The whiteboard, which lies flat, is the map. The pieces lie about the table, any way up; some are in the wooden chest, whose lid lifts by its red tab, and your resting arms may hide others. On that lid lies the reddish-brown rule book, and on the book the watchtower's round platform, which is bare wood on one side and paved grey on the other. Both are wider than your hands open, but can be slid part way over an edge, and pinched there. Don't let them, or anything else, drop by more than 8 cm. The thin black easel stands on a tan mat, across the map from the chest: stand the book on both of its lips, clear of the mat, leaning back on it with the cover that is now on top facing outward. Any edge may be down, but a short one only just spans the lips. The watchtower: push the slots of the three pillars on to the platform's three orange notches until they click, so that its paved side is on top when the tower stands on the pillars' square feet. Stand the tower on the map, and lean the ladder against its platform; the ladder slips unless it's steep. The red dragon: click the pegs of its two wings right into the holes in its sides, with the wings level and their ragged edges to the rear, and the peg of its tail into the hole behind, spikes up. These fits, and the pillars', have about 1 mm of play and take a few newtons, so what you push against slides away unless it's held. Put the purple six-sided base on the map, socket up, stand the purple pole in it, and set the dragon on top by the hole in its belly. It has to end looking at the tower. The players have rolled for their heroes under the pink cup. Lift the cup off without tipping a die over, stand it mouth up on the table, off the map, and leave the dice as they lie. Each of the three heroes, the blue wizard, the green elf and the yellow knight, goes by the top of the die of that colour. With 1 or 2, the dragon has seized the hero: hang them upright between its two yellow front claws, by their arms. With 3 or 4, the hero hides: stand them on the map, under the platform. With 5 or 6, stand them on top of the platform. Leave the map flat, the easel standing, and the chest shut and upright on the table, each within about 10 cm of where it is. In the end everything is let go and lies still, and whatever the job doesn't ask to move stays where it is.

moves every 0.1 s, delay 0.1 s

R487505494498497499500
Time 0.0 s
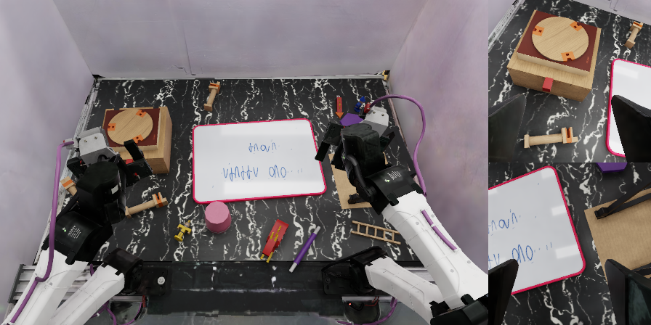C559 R566673366509552585597516480091 L430661352475524594595486529091

R474510489495495498500
R464515484493493498500
R463516483493494497500
R467513484494497497500
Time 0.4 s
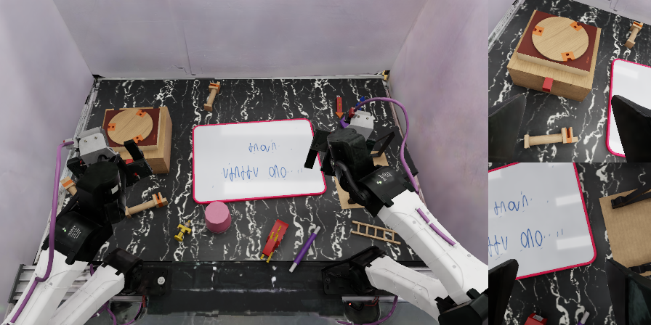C559 R556676362501557582599514489091 L430661352475524594595486529091

R468510485495498497500
R467506486496498498500
R466502487497498498500
R465500488498498499500
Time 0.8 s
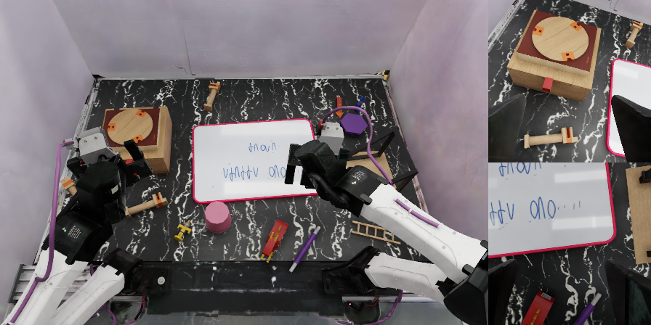C559 R543685354496566575600508499091 L430661352475524594595486529091

R465500488497498499500
R464502488497498499500
R464502488497497499500
R463503488497497498500
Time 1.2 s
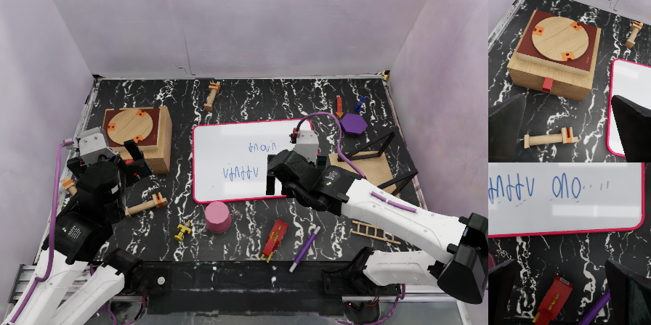C559 R532689349492571570600506505091 L430661352475524594595486529091

R463503488497496498500
R462502488497496499500
R461503487497495499500
R459504486496495499500
